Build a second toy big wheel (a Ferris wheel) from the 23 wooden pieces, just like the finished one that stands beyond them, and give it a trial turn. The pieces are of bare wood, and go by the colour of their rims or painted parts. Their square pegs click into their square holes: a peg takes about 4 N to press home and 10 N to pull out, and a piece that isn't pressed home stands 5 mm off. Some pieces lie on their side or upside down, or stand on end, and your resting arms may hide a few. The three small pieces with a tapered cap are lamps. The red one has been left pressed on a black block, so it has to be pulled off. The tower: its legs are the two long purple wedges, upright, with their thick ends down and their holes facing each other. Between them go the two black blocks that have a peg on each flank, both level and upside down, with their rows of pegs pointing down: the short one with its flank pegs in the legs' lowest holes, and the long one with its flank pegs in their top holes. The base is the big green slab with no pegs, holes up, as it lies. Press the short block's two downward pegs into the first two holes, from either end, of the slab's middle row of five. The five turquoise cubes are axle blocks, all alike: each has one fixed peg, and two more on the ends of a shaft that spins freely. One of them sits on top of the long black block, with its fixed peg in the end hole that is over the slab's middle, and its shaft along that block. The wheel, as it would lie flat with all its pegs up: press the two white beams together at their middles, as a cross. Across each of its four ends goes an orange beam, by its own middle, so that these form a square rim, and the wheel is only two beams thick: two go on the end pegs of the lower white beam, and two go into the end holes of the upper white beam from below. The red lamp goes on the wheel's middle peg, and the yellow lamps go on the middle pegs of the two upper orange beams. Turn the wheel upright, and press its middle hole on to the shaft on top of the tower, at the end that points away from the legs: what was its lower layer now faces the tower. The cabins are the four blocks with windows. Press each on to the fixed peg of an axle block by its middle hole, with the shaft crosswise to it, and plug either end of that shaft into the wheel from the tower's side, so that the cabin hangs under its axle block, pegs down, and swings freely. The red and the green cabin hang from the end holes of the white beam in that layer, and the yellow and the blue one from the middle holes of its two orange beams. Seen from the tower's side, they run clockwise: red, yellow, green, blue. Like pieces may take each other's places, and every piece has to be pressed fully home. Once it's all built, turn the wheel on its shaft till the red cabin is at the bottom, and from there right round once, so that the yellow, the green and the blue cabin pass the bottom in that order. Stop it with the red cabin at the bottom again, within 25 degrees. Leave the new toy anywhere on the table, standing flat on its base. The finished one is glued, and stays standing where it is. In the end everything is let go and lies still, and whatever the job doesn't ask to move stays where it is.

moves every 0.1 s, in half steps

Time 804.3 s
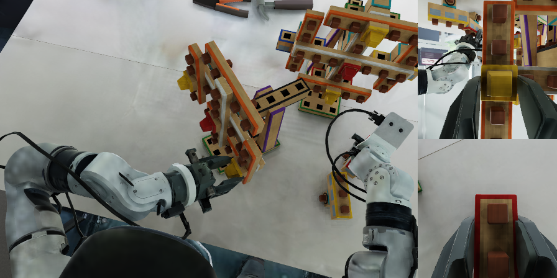C568 R587662307544576547574498433031e560618242 L511627283578549537457500590031e433613278

R498504500
hold
hold
hold
R495472497504498499490
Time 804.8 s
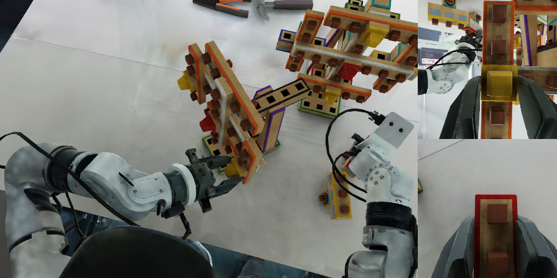C568 R587662307544576547575499433031e560617241 L511627283579549537457500590031e433613278

R493444495506496499490
R479422490520490498490
R474412485534486497490
R464408485542482495490
